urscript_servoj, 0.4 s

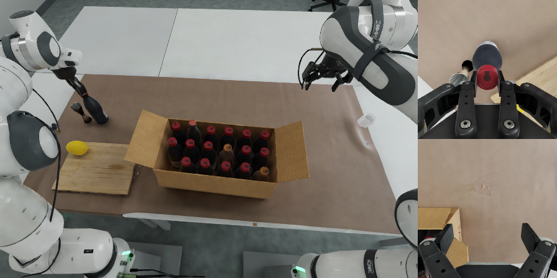R joints 3 -2 3 -95 -1 94 9, 550 -347 332, 0 -1 -100, -4 -100 1, 88. L joints 1 13 16 -95 -5 108 57, 599 608 199, 0 0 -100, -59 -81 1, 31. Camera -7 -3 871, 52 5 -85, 7 -100 -1
servoj([0.0446, -0.0324, 0.0548, -1.6585, -0.0120, 1.6414, 0.1594]) # right
rq_move(0) # right
servoj([0.0163, 0.2348, 0.2740, -1.6597, -0.0848, 1.8907, 0.9941]) # left
rq_move(164) # left

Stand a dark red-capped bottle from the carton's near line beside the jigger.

servoj([0.0162, 0.2347, 0.2741, -1.6620, -0.0848, 1.8937, 0.9941]) # left
rq_move(48) # left
